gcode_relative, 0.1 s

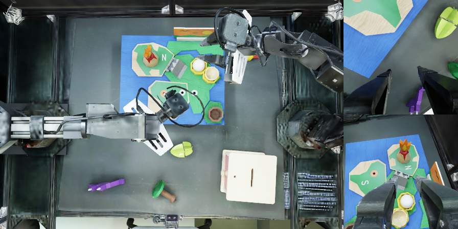R 192 -78 294, 15 80 -58, 99 -16 4, 23. L 2 63 182, -1 -1 -100, -78 -62 1, 34. Camera 6 -14 861, 5 2 -100, 0 -100 -2

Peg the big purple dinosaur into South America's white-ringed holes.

T1 G91 G1 X-0.2 Y-0.5 Z1.0 A0.1 B-0.1 C-0.1 S23.1
T2 G91 G1 X-8.7 Y1.9 Z-1.8 A0.4 B0.4 C-1.1 S35.2
